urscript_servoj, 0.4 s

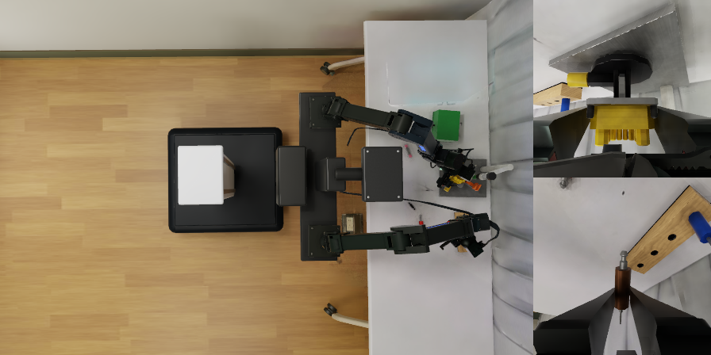R joints 9 132 100 -46 23 60, 492 -233 131, 28 -37 -88, 80 60 0, 16. L joints -24 137 75 23 6 5, 519 8 68, 68 -40 -62, 51 86 1, 68. Camera -266 -50 1983, 2 2 -100, 100 1 2
servoj([0.1606, 2.3000, 1.7478, -0.7943, 0.4027, 1.0470]) # right
rq_move(207) # right
servoj([-0.4249, 2.3871, 1.3140, 0.3949, 0.1124, 0.0826]) # left
rq_move(49) # left

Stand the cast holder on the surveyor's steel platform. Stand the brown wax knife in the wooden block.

rq_move(252) # right
servoj([-0.4240, 2.4000, 1.3133, 0.4007, 0.1129, 0.0833]) # left
rq_move(105) # left
